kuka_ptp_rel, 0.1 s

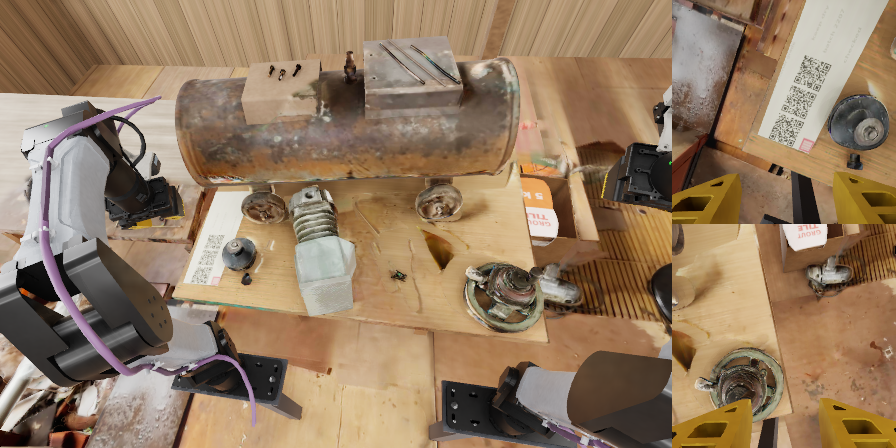R joints -24 77 96 -84 -5 -12, 254 -350 297, 43 -10 -90, -20 -98 1, 29. L joints 34 78 75 -73 2 9, 225 395 186, 20 10 -97, 41 -91 -1, 42. Camera -90 -20 694, 54 14 -83, 14 -99 -7

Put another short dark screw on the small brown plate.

R: GRIP(29.0)
L: PTP_REL {A1 -2.99, A2 -1.97, A3 -0.95, A4 -0.65, A5 -0.01, A6 -1.39}
L: GRIP(42.1)
